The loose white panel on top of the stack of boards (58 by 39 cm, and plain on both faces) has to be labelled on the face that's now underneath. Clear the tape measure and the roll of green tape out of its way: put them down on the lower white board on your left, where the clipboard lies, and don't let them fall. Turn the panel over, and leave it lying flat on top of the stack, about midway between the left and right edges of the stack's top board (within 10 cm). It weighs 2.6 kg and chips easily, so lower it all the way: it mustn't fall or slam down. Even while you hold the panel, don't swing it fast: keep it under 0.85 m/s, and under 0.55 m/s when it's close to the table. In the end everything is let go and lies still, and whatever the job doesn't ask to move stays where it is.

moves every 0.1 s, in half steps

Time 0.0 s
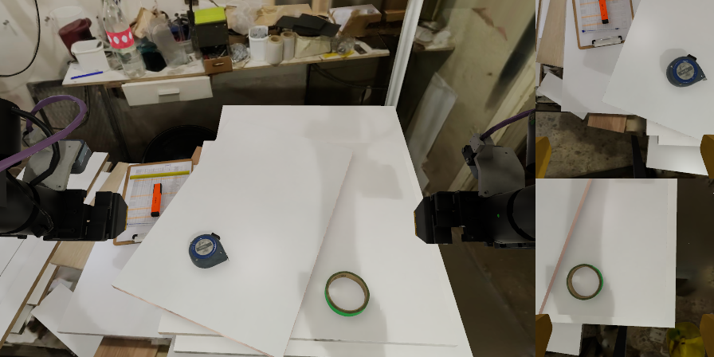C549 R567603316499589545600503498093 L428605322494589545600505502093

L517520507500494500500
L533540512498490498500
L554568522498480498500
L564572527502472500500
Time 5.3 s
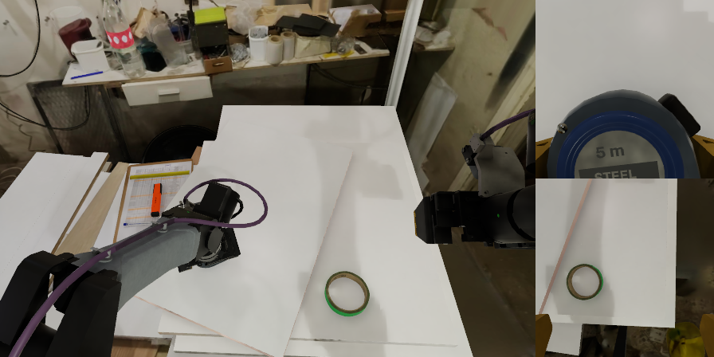C549 R567603316499589545600503498093 L462672344483593533594505535074

L500498500500500500460
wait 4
L488472499
L476444496
L440428502500506500490
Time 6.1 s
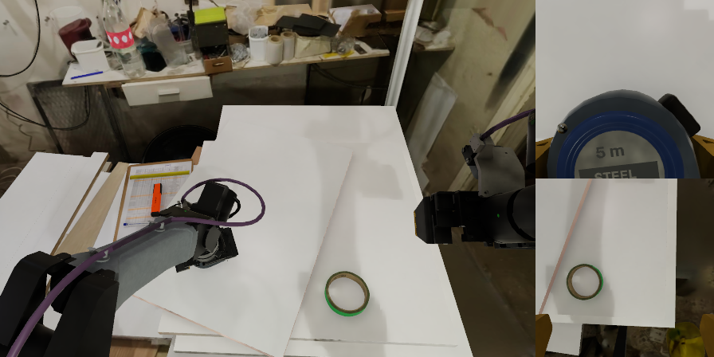C549 R567603316499589545600503498093 L459671343482594531594506535074

L413408514504512500490
L390416536510522499490
L385430548512532499490
L386450554510542499490
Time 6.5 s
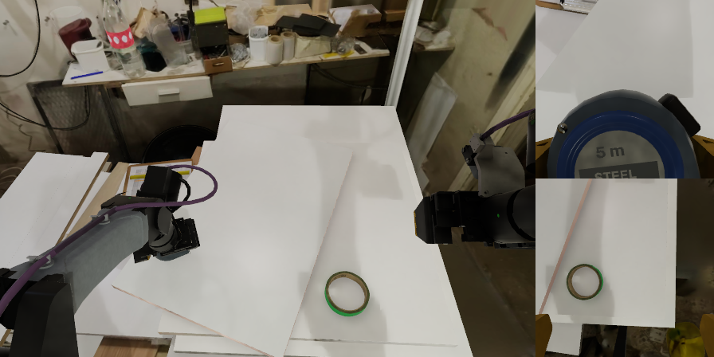C549 R567603316499589545600503498093 L439665345484594529595506532074

L390458560510548499490
L393462568512550499490
L393474568510552499490
L392486564506552500490
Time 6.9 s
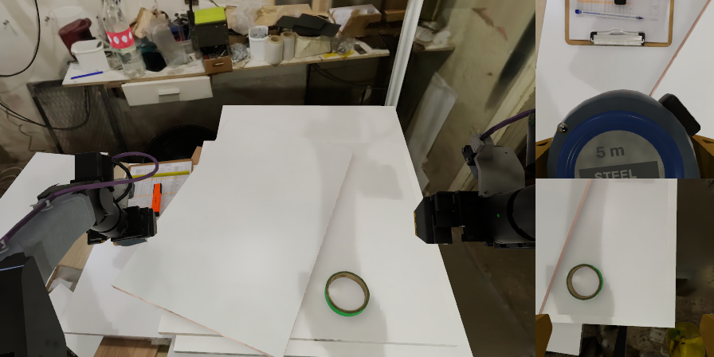C549 R567603316499589545600503498093 L417662352490594533599505516074

L392486560506552498490
L394494560508550497490
L398506558508550497490
L421544548506544498490
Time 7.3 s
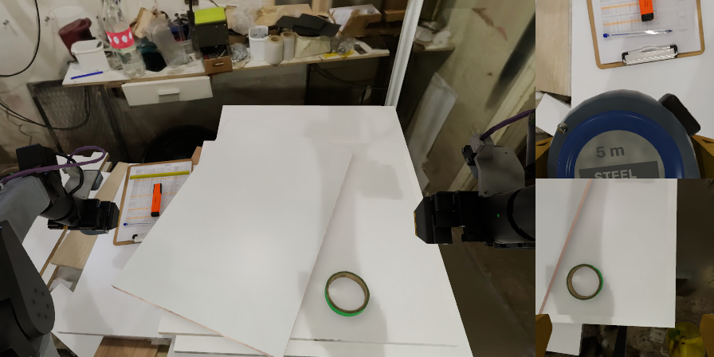C549 R567603316499589545600503498093 L395664360495593535600505499074

L445578540504540496490
L480608528504532496490
L498616530510524497490
L507616536516516499490
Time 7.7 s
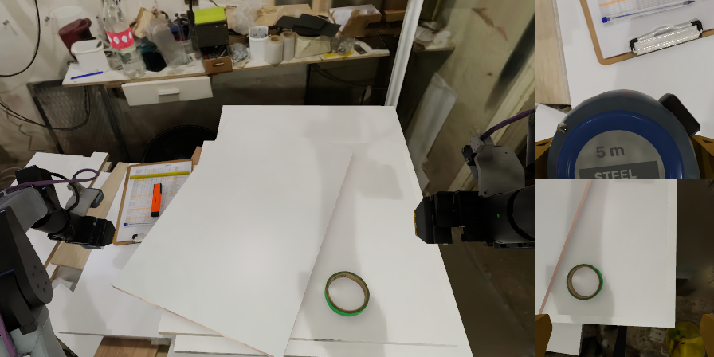C549 R567603316499589545600503498093 L390683360502595531599502487074

L508624531516510499490
L506626532516506499490
L506622532516506501490
L506600532516504501490
